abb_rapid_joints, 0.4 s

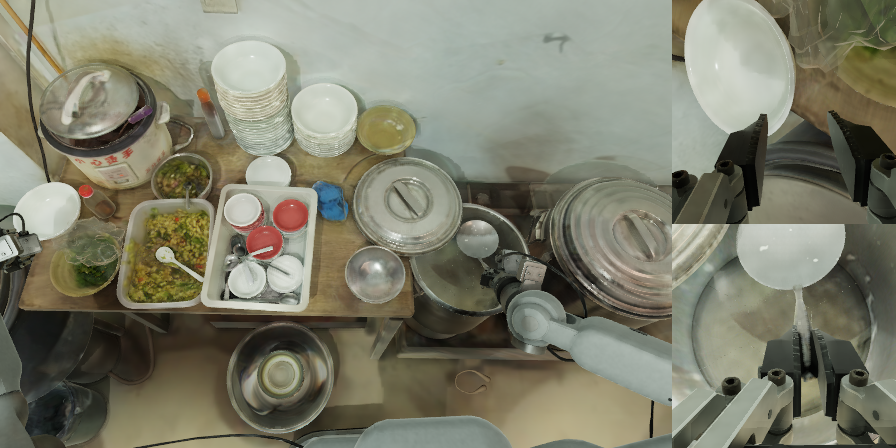R joints -105 -17 58 134 136 -5 59, 435 -294 88, 54 -11 -84, -21 -98 -1, 12. L joints 0 -11 18 -51 10 -11 65, 510 792 151, 51 20 -84, -78 -31 -55, 34. Camera 103 88 1095, 42 -1 -91, -3 -100 0
T_ROB_R: MoveAbsJ [-104.5,-17.2,57.6,133.8,136.5,-5.3,58.5], vmax, fine, tool0;
T_ROB_R: g_MoveTo 12.0;
T_ROB_L: MoveAbsJ [0.1,-11.1,17.6,-50.8,9.6,-11.1,65.2], vmax, fine, tool0;
T_ROB_L: g_MoveTo 33.8;

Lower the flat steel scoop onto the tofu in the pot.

T_ROB_R: MoveAbsJ [-118.5,-26.3,57.7,129.2,132.7,6.8,52.6], vmax, fine, tool0;
T_ROB_R: g_MoveTo 0.0;
T_ROB_L: g_MoveTo 33.9;
